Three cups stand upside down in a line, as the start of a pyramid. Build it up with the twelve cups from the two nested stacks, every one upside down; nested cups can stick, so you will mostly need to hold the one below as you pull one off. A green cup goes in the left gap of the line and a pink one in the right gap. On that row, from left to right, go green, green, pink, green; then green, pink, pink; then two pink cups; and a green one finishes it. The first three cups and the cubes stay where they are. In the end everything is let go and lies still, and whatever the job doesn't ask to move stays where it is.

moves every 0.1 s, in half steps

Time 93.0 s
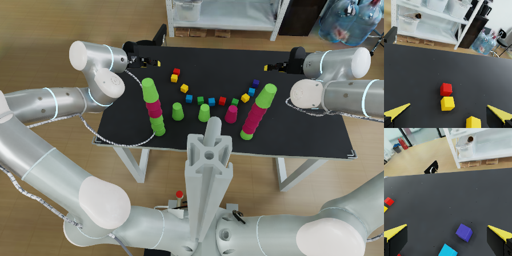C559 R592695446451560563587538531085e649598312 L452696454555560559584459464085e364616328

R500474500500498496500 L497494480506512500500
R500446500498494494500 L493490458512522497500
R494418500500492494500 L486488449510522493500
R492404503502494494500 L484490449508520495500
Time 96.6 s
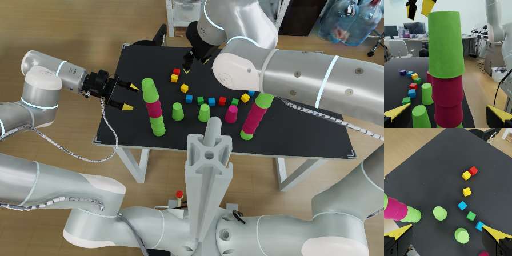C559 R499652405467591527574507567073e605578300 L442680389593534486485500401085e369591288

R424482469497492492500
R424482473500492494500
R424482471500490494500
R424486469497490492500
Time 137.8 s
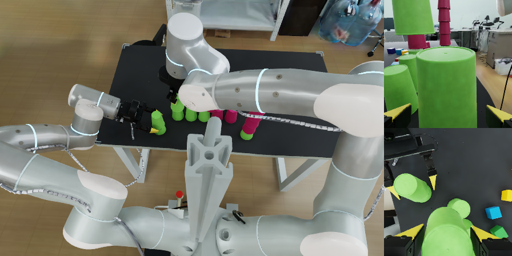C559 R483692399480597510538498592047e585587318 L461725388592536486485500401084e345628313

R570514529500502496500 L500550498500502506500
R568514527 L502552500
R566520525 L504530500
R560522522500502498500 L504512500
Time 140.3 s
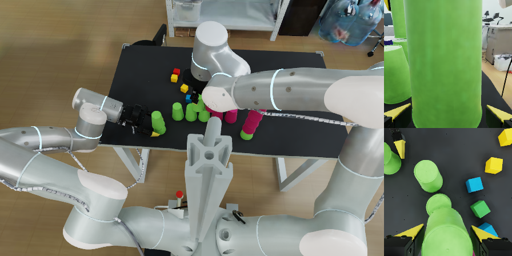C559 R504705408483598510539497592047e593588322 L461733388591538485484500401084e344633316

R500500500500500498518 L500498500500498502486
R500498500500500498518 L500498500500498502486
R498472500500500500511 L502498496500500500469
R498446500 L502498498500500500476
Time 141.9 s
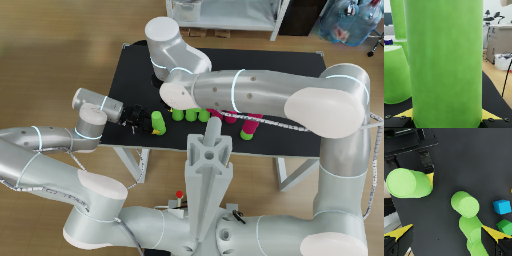C559 R479698397494600504540499592072e572592320 L461733388591539486485500401054e344633316

R434518471496498494500
R436516474498498494500
R457510481
R463508483498500498500
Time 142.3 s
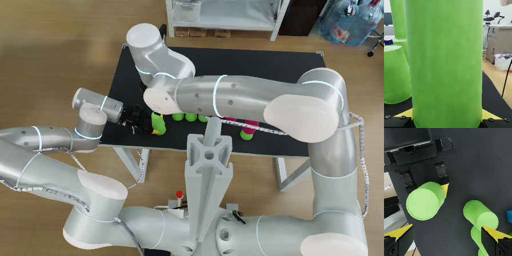C559 R469701393498600502539499592072e562595321 L461733388591539486485500401054e344633316

R467506484
R469506488498500498500
R473506486
R477504490500500498500
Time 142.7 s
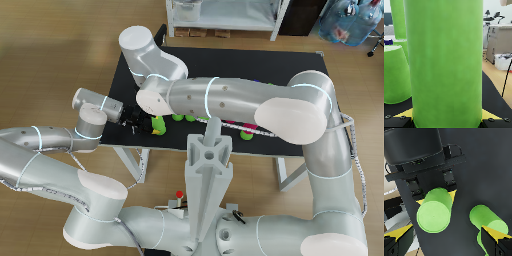C559 R464703391500600500540500592072e558598321 L461733388591539486485500401054e344633316

R481502489
R483502491498498498500
R485502491
R485502493
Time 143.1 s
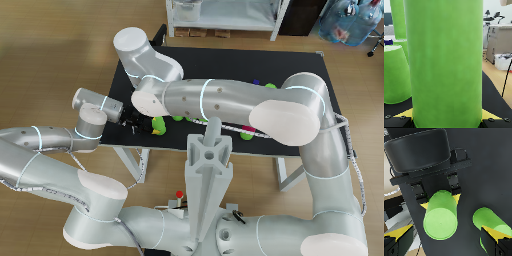C559 R461704390501600500539500592072e555599321 L461733388591539486485500401054e344633316

R487502491
R489502493
R493500492
R496498494
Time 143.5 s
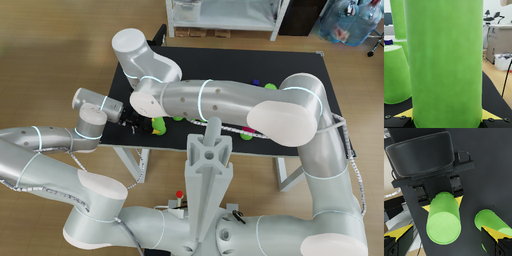C559 R460704389501600500539500592072e554600321 L461733388591539486485500401054e344633316

R498498494
R498498496
R498498496
R498498496
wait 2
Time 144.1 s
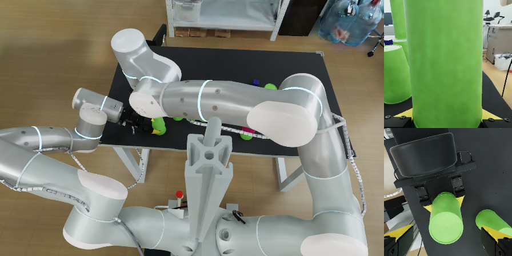C559 R460704389501600499539500592072e554600321 L461733388591539486485500401054e344633316

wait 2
R500512500
R500526500
R502548498500502498500
R506564498
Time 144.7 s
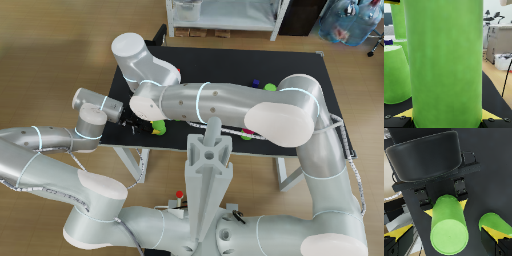C559 R458709388500600500539500592072e553601321 L461733388591539486485500401054e344633316

R508552499
R510532501
R506510504500500498469
R504502506500500500469
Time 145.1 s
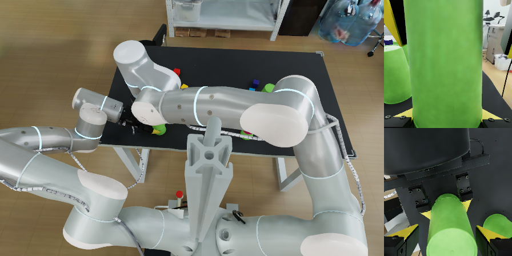C559 R459714388501600499539500592059e552603322 L461733388591539486485500401054e344633316

R502502504500500500481
R500500500500500500494
R500490500500500500494
R500478500500500500494
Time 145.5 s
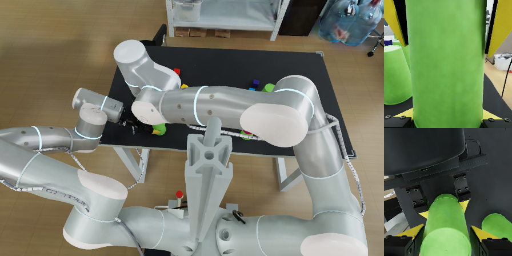C559 R460713388502600499540500592047e552602322 L462732388591539486484500401054e344633316

R500442500500500500504
R496410502
R486422507 L496502502
R488460507
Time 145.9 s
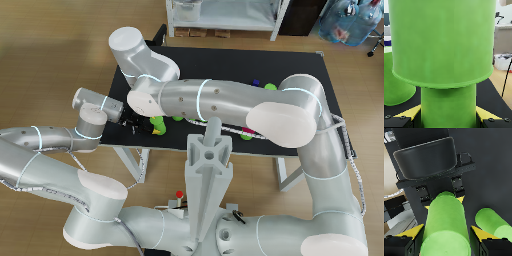C559 R459702388501600499540500592047e554600320 L462732388591539486484500401054e344633316

R500494500
hold
hold
R503476488
R502450474
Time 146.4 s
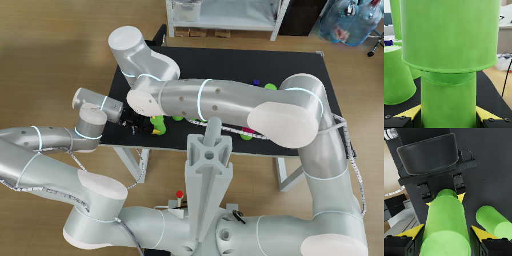C559 R460700387503600499540500592047e555599319 L461732388591539486484500401054e344633316

R516432477
R533428486500498500500
R544440493
R551456507 L500484500
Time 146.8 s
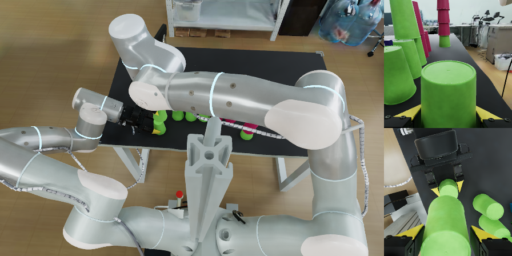C559 R466689384503600498539500592047e562593316 L461732388591539486485500401054e344632315

R563470514 L500466500
R574476521 L502456498
R576480525500502498500 L504442498502496500490
R576482527 L504432498502490500490
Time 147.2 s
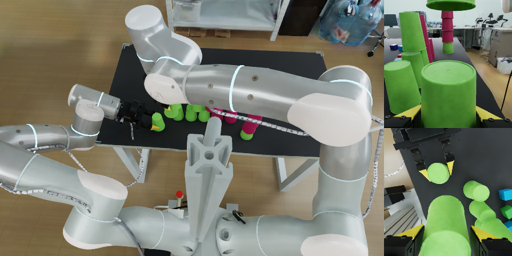C559 R479685387504600498538500592047e571589315 L461723389592538489489499401054e346625312

R574486527 L504430494502490502504
R576486527 L516442499502490502500
R578486527498502498500 L527454508502490502490
R576484527 L537458507502494498490
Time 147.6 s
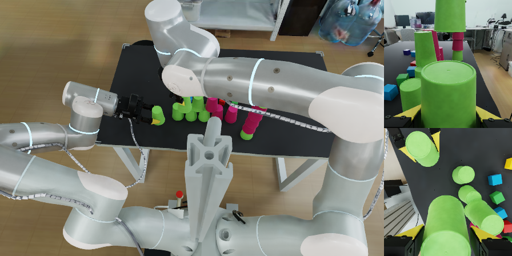C559 R493682391505600498538500592047e581586315 L463713392592538498498499400054e350617307

R574484529 L549462515502494498504
R576486527 L558470524502490498500
R578486525 L570470523502492496490
R578486525500502498500 L577472519500494496490
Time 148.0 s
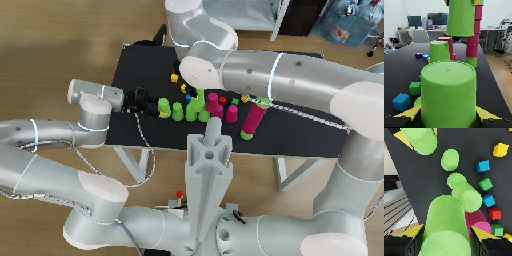C559 R507680396506600497538500592047e590585315 L471709399592539508509499400054e350619312

R578486527 L578474523502492496504e504532556
R574486525 L578476523502492494500e506538560
R576490525498502498500 L581480516502496494490
R578492527 L579486517502496496490
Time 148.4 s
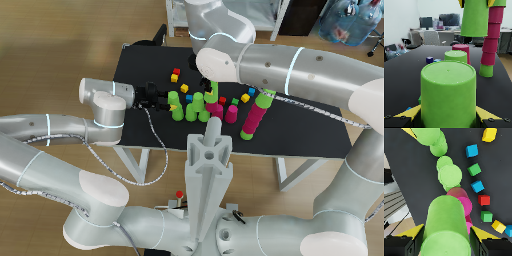C559 R521678400507600497538500593047e598584314 L481706406591538517519500402054e351626322

R576494527 L575492517500496496504
R572514523 L561508508
R568534521498504498500 L542524503500504494490
R563544516 L524534502e498556534
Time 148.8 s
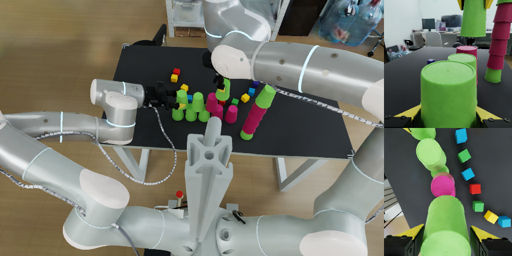C559 R533681405508600496539500592047e604584315 L490709409591536518520500402054e352636332

R543558511 L514522499500500498504
R524568506 L508512497
R518570499 L508500495500502498490
R516552497498500496500 L508496493
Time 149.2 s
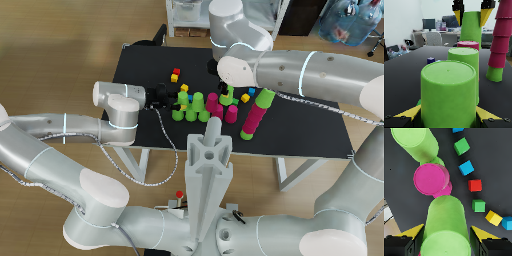C559 R537691406507600496539500592047e606586317 L490711409592536519520499402054e351641334

R510542497 L504498496500502500504
R502538502 L504498498
R504538500 L502498498500500500490
R506534500
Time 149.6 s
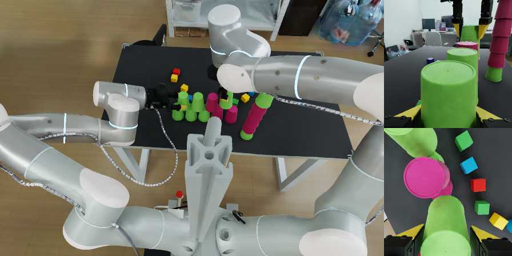C559 R538698406508600496539501592047e605587319 L491711409592536518520500402054e351640334

R506526500 L502500500500500500504
R504520500
R502518500 L502500498500502500490
R502516502
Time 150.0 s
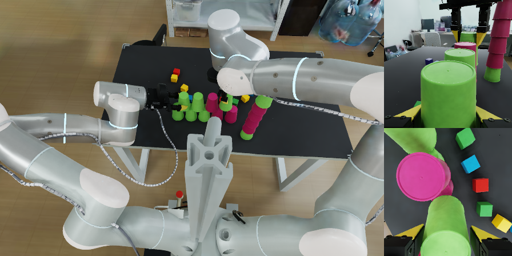C559 R538702406508600496539501592047e605587320 L491711408592535517519499402054e351640334

R504516502 L496500504500500500504
R504514502 L498500504
R502514500 L498500502500500500490
R502510500
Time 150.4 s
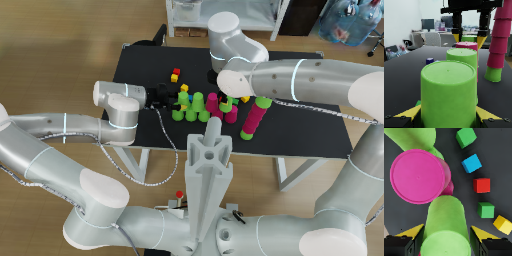C559 R538704406508600496539501592047e604588321 L491711409592536518519499402054e352640334

R502506502 L500500500500500500504e496508500
R502502502 Le496508500
L500504500500500500490
hold
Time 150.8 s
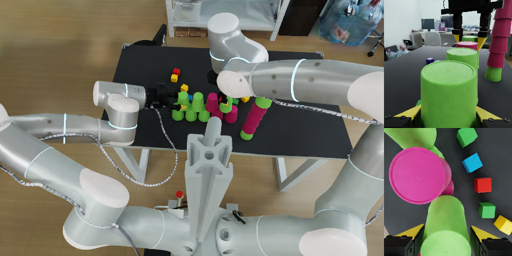C559 R538704405509600495539501592047e604588321 L491711409592536518519500402054e351640334

L502500498500500500504
hold
L500500498500500500490
hold
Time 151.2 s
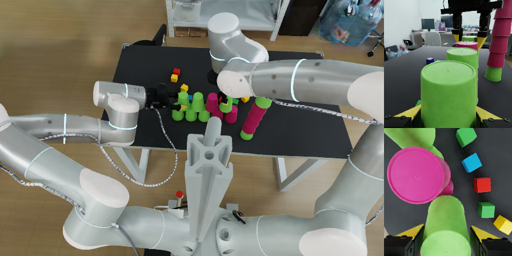C559 R538704406509600496539501592047e604588321 L491711409592536518519500402054e351641334

L502498500500500500504
R500500500500500500518 L502498500500500500528
R500500502500500500518 L502498500500500500528
R500474500500500500511 L500470500500500500518
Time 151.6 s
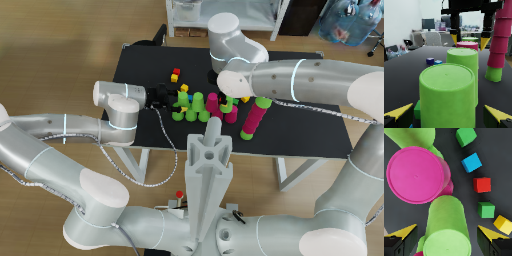C559 R539704406509599495539501592063e605587320 L491710409592536518519499402080e352639333

R500446500 L500442498
R509424507505498512500 L498408502502502506500
R519416511510498523500 L496392504503502510500
R549438507510500525521 L505400508507502516491e541390449
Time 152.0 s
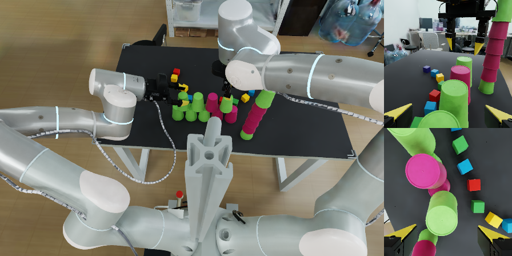C559 R541692407501600499538501593068e613586315 L493694407591538515517497402079e356624327

R571464505510500525521 L514420503507502516491
R576482501508502522511 L522440498505502514494
R580490500506502522500 L534448494503502514500
R578490503506500524500 L545448489503502514500
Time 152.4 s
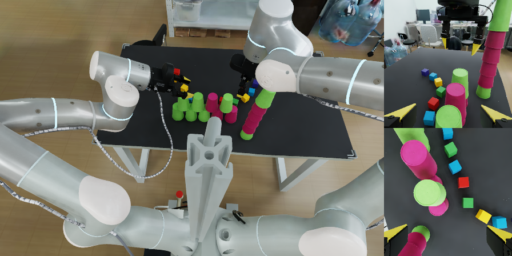C559 R553688409485599505536501593084e632587308 L499683405587547514516499401072e363611322

R580492502506502522500 L551450486503504514500
R582492504506502522500 L555454484503504514500
R580492502508502524500 L557456488503504514500
R579494505508504524500 L559456484501506512500
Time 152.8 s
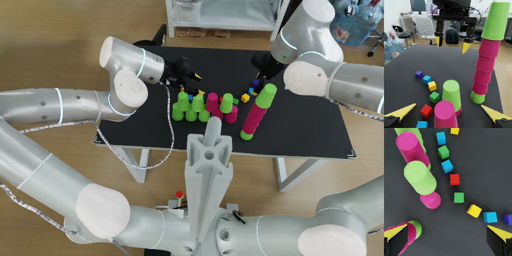C559 R567686410470595511535501594084e648592299 L510675401583555511514499401072e371604322

R580496502506502524500 L559454486503504512500
R580494502506502524500 L561454488503504514500
R581492506506504522500 L563456484503506514500
R579492507508502522500 L561452488503506512500
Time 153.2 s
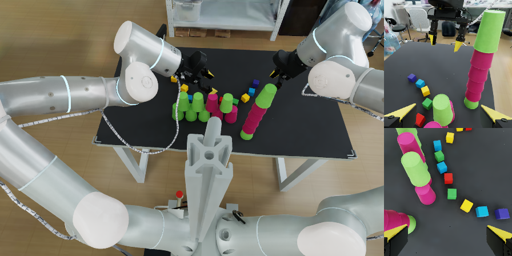C559 R581684411455588515534501594084e660597291 L521667397578563508511499401072e380598322

R577492507508502524500 L561454486503504512500
R579492505506504524500 L561452488503504512500
R576490497508504522500 L565454483503506512500
R570486491508504522500 L565452485503504512500
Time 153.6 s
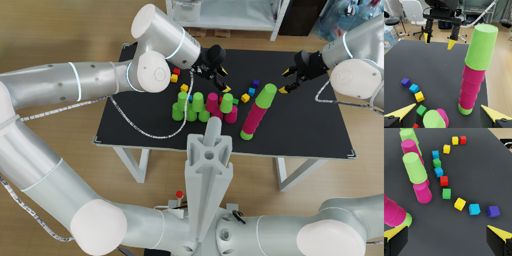C559 R593683412444581518533502594084e666601284 L531661393573569506509499400072e387594323

R565488483507502520500 L565454483503504512500
R534492466507502520500 L567456483503506512500
R505492450505502520500 L569460483503506512500
R484496437505500520500 L571462483503504510500
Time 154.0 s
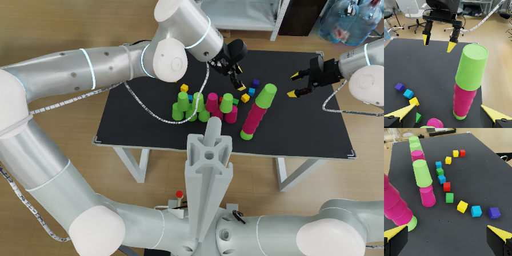C559 R599682405432570523534502594084e673606272 L544653389565576504506499400072e399590324

R470494440508498522500 L573468479501504510500
R460496439510498521500 L575474477501504512500
R456498439508498522500 L575478479501504512500
R449498435508498522500 L577484479501506512500
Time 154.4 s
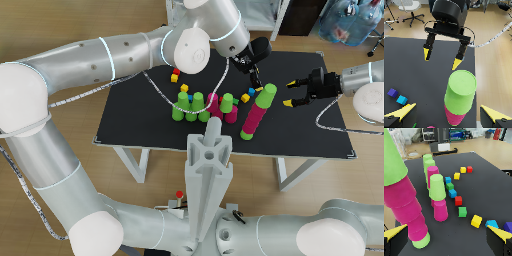C559 R592681394422557526533502594084e677610262 L557649384559581501504499400072e411588326

R450496441508498522500 L573490479501506512500
R452498443507496518500 L567494481501504510500
R469498462505498512500 L547496489502502506500
R476498470505498510500 L524498496
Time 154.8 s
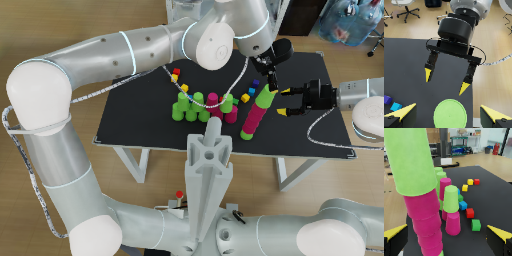C559 R584681385416546528532501595084e679613257 L568648380554584500502499400072e422588327

R478496473505500510500 L506500502
R476498474505500510500 L498500506
R480498475505498508500 L498500504
R485498481502498506500
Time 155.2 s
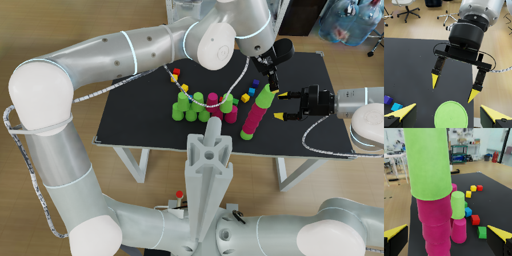C559 R580681381413541529532501595084e680615254 L568648380554584501502500400072e423588327

R487496487502498506500e493494492
R489496489e492492495
R493498492500500502500
R493498492502500504500
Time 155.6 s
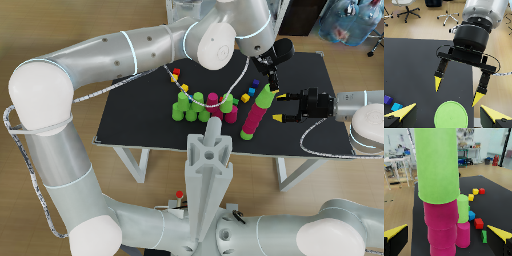C559 R578680379412538529531501595084e679615253 L568648380554584501502500400072e423588327

R491498491
R491498491500500504500
R494496494
R498498496
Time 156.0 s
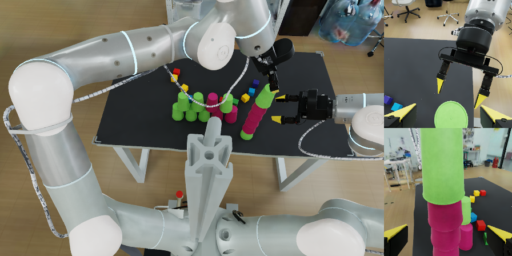C559 R577680378411536529531501595084e679615253 L568648380554584501502500400072e423588327

hold
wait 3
R474498506 L500512500
R451500513 L500524498
R429504515502496498500 L500546496
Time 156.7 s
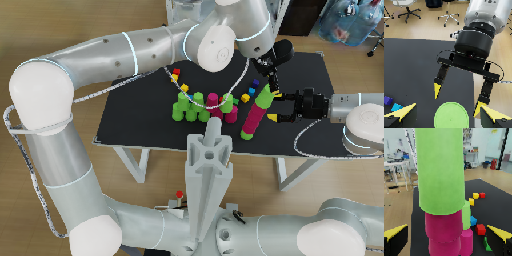C559 R574680379411535531533501594084e679613256 L569649381554584501502500400072e423588328

R423504517 L498562496
R445502512 L498548494
R466502506502498498486 L496530496
R478500508502500500486 L500514500
